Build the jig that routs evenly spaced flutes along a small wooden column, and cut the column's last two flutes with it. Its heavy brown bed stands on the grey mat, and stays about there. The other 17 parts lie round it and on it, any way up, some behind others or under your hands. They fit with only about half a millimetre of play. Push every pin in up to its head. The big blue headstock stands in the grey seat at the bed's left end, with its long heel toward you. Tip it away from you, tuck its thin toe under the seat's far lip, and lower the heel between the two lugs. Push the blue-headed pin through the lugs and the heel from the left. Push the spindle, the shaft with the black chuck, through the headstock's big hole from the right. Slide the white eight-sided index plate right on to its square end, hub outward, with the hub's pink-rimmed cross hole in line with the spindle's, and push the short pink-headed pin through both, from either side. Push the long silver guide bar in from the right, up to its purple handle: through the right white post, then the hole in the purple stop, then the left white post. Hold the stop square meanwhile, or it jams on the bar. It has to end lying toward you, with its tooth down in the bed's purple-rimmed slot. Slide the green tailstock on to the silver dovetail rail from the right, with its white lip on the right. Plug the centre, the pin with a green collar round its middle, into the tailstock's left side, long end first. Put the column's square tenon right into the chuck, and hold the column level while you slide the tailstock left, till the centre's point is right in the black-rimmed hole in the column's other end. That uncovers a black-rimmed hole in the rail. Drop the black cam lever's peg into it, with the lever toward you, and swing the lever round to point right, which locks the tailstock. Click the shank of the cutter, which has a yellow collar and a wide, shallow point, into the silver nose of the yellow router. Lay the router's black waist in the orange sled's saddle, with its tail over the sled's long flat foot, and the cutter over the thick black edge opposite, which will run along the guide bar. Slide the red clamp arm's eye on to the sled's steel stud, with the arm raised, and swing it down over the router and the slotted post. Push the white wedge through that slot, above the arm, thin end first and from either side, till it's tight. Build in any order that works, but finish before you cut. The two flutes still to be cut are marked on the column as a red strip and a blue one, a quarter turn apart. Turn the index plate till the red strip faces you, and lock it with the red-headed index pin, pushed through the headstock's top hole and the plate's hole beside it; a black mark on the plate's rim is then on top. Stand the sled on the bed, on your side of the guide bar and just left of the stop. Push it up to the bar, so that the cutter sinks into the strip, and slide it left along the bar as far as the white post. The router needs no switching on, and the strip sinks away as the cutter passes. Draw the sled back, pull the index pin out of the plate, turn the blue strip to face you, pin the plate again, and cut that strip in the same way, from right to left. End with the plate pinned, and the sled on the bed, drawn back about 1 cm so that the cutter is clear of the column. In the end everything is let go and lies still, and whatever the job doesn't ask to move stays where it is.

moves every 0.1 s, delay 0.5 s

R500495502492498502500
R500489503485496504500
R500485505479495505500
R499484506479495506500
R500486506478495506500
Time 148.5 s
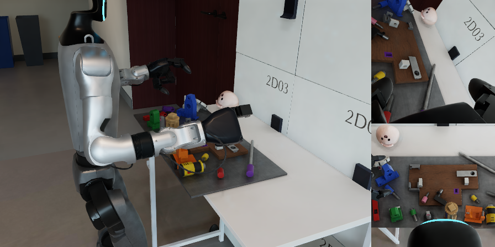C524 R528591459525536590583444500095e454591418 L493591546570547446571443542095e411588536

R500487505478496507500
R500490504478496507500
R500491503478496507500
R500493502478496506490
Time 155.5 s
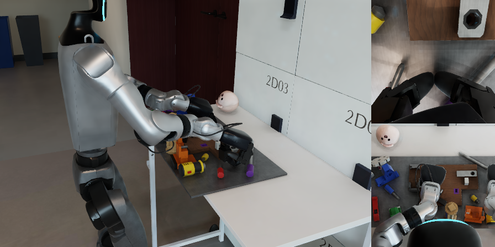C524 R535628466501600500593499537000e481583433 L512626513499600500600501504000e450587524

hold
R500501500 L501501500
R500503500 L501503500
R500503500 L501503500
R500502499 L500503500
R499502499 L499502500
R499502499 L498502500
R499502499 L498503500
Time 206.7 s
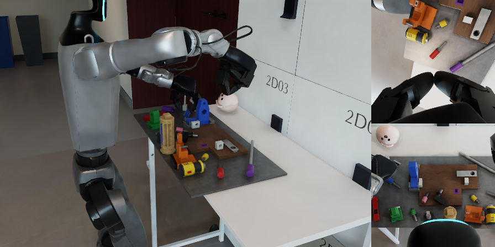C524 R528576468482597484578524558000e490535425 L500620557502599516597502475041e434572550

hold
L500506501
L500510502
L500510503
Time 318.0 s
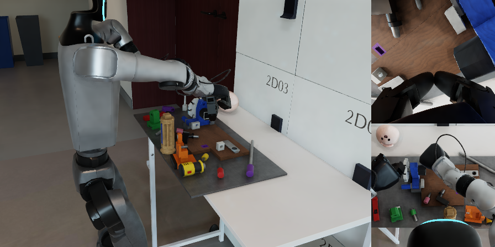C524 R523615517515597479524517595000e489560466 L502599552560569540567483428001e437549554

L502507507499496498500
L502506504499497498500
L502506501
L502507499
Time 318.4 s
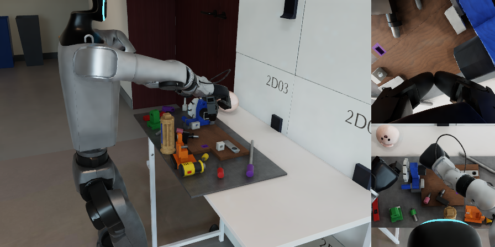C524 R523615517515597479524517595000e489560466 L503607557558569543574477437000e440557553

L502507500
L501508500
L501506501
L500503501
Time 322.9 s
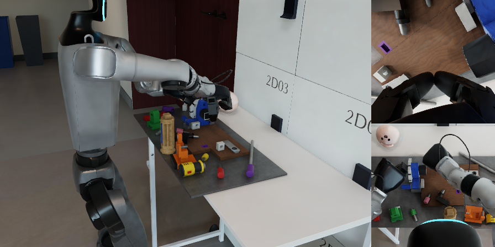C524 R524613512513597479524517595000e492558460 L506611552558570541574476437001e443561550

R502473472502516503500 L490495493503508508515
R503472470502516503500 L490497493502508508513
R504473472502515503500 L492497494502507507511
R503473472502515504500 L492499494502508507515
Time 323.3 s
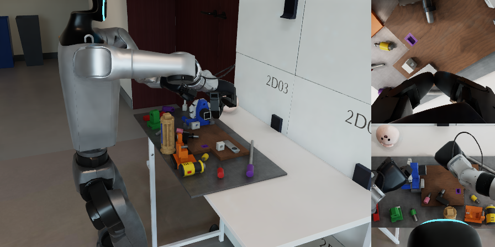C524 R525606503507597477537519591000e496552451 L504606546559574532564481426005e442554552

R503471471502516504500 L492499492503508507514
R503472471502515503500 L493499494503508507511
R502473471501515503500 L494500493502508507516
R502472470501516504500 L494500491502509508514
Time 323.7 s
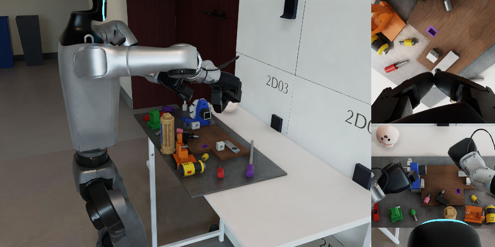C524 R526597492499597478551520584000e496545443 L501604539556579523553487416014e442548553

R503475474502514503500 L495500492502508506511
R503475473502514503500 L495502491502508506515
R502474471502515503500 L495506489502510507513
R503476474502514503500 L498505492502508506511
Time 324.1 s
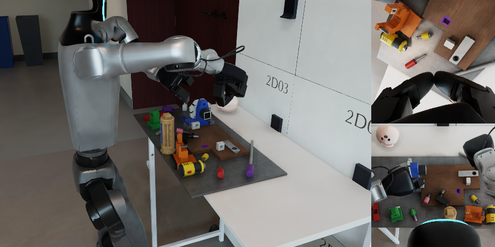C524 R527588481491597479564522574000e494539434 L498604532551585515538493408024e443544552

R501487485501508502500 L498512492502508506508
R501494494501504501500 L499516493502507505507e509511496
R502496497 L500516493502507505506e509512496
R502496498 L502513497501504503505
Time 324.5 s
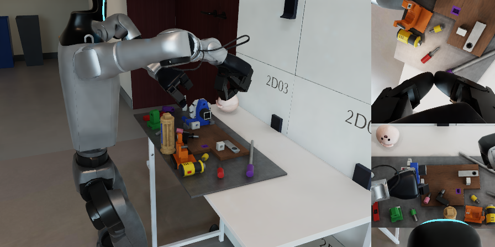C524 R528581473485597482573523564000e492536429 L495605526545589509525497403033e445543551

R502496498 L504511498501503502505
R502496498 L504510500501501501505
R502497499 L504508502501500500505
R502498499 L504507504501499500505
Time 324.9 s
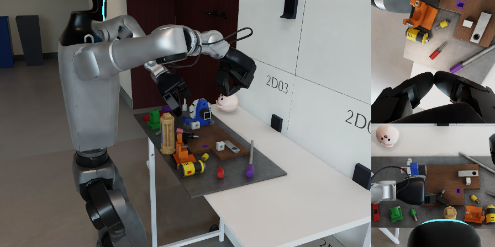C524 R527577468481597483577525559000e490534426 L492610519537593502508499400037e450544548

R502499499 L504507504
L504506505501498500500
L504506505501498500500
L505506505
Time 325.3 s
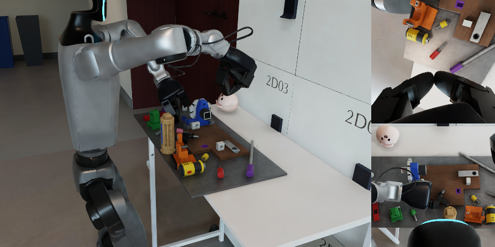C524 R528576468481597484577525558000e490533425 L491614515532595499498500400038e453548546

L505504507501497499500
L505502508501496498500
L506501509501495498500
L506500509501495498500
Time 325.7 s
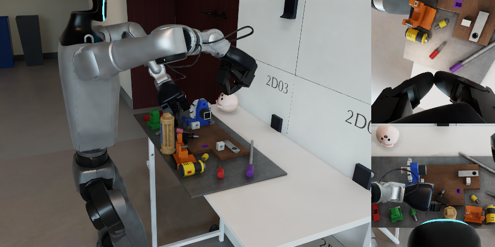C524 R528576468481597485578524558000e490533425 L491616513530595498494500400038e455549545

L506500509501495498500
L506500509501495498500
L505500507501496498500
L503500505501496499500
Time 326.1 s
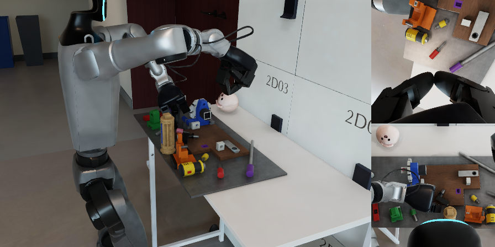C524 R528576468481597485578524558000e490533425 L490618512529596497492500400038e456550544

L502500503
hold
hold
hold
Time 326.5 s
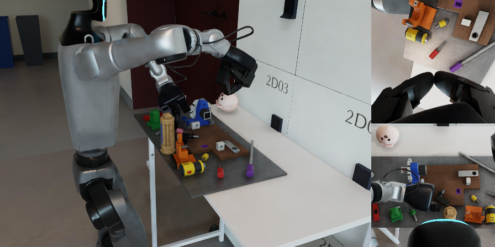C524 R528576468481597485578524558000e490533425 L491618513530595498493500400038e455550545

hold
L501505499500501500500
L502510499500502500500
L503510500
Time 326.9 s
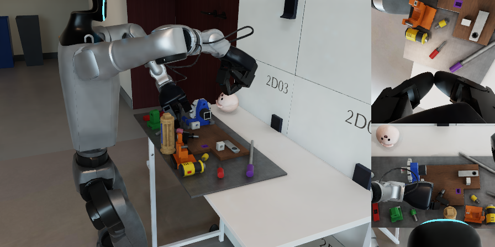C524 R528576468481597485578524558000e490534425 L492618515531595500496501400038e455550545

L504508502
L504507502
L503507501
L503507502
L503507502
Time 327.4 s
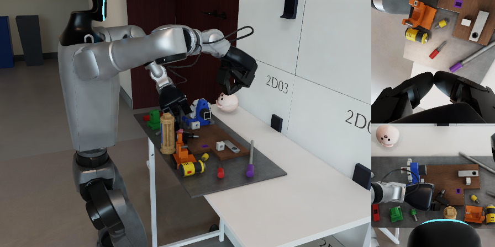C524 R528576468481597485578524558000e490534425 L492620514530595499496501400038e456552544

L503507502
L502504501500501499487
L501502501500501500487
L501501500500501500464
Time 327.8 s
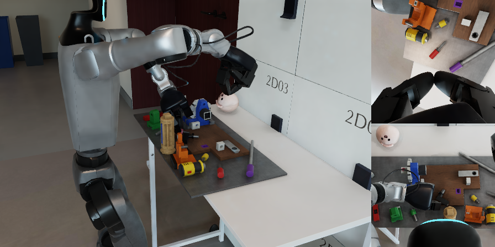C524 R528576468481597485578524558000e490534425 L493622514531595500495501400038e457554543

L501501501500501500468
L500500500500501500480
L500500500500501500490
L500500500500501500490
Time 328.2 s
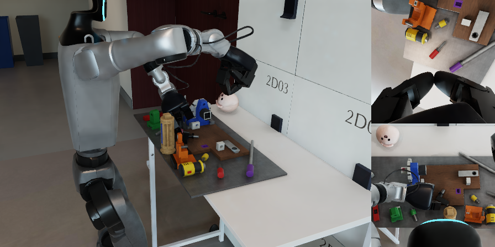C524 R528576468481597485578524558000e490534425 L494624515531595499495501400035e457556542

L500500500500501500490
hold
hold
hold
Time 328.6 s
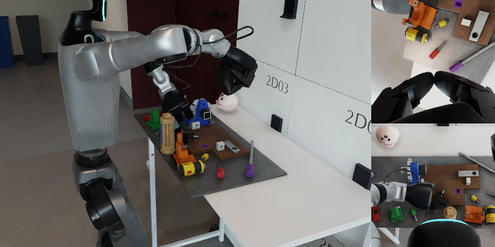C524 R528576468481597485578524558000e490534425 L494625515531595499495501400013e457557542

hold
L500489500
L500478500
L501467502497495503490
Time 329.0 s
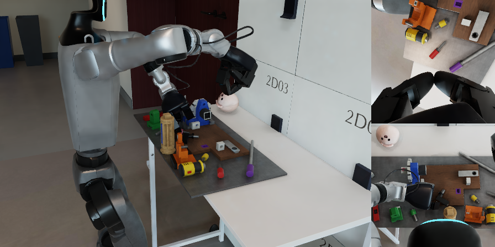C524 R528576468481597485578524558000e490534425 L494625515531595499495500400013e457556542

L501464503493491506490
L503461505489486508490
L505459505487484509490
L505459506486483509490
L506459505485483509490
L506462506485483509490
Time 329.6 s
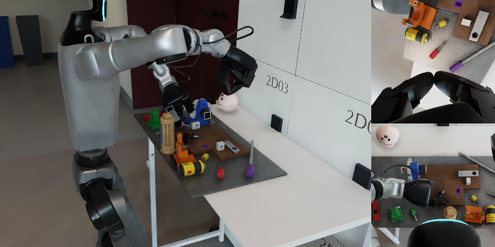C524 R528576468481597485578524558000e490534425 L494617516530596499497500400013e456550544

L507464506485483509490
L507469508486483509490
L508472508486483508490
L508478508486483508490
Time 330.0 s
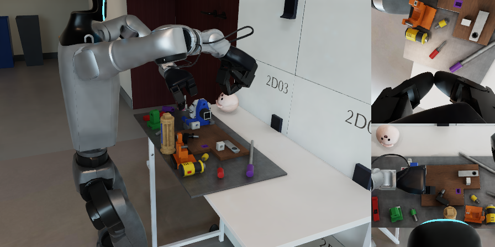C524 R528576468481597485578524558000e490534425 L496604519521597492516488402013e452543546

L508481509486482508490
L508487510486482508490
L508490510486482508490
L509494510486482508490
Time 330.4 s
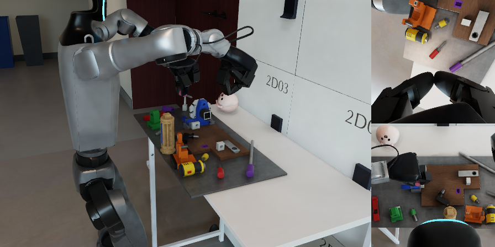C524 R528576468481597485578524558000e490534425 L497593522512597480537477410013e449538548

L508496511487482508490
L508496511487481508490
L508496512487481508490
L508497512486481509490
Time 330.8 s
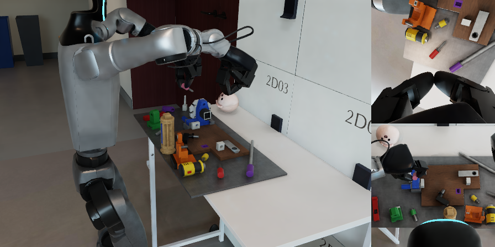C524 R528576468481597485578524558000e490534425 L499589525507594468556470423013e447538549

L507498511486482509490
L506497509491487505490
L506496509492488504490
L505497508491488505490
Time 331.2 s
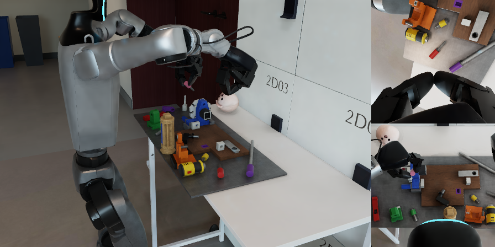C524 R528576468481597485578524558000e490534425 L501588528505590456573467441013e447539549

L505498508491488505490
L505498508491488506490
L505499508490487506490
L505498508491487506490
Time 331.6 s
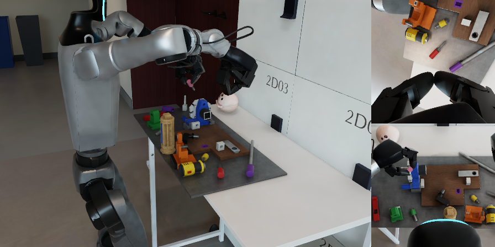C524 R528576468481597485578524558000e490534425 L502588531505583445586468460013e446541550

L503499506494491503490
L502498504497496501490
L502497502
L502497502
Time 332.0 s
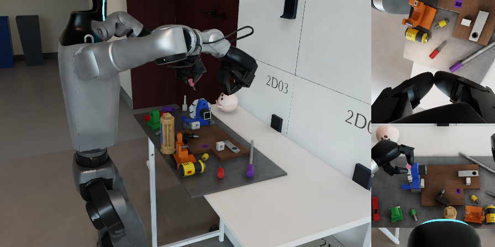C524 R528576468481597485578524558000e490534425 L504588533506579439592471472013e445541550

L502497501
L502497501
L502497501
L501498501
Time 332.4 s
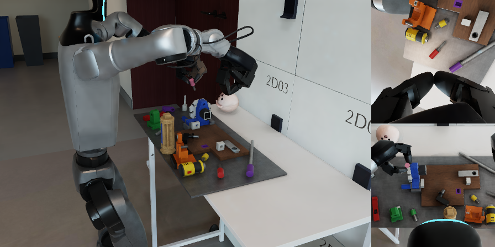C524 R528576468481597485578524558000e490534425 L504588534508576435595474482013e445541551

hold
hold
hold
L502501503496494503490
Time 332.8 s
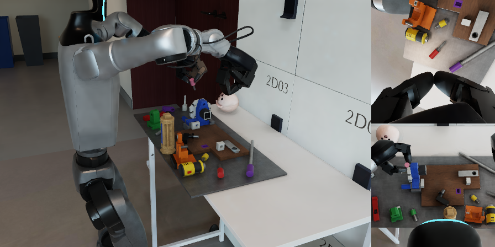C524 R528576468481597485578524558000e490534425 L504588534509575435595474482013e445541551

L503502507492488506490
L504503509488484509490
L505504509487484510490
L505505509487484510490
L505506509487483510490
L505507508487483510490
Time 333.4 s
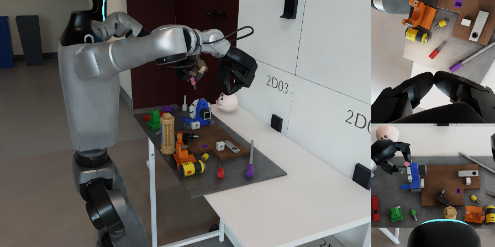C524 R528576468481597485578524558000e490534425 L505587535511573432596475489013e444541551

L505507509487484510490
L505508508488485510490
L504507507490486509490
L504505506492489507490
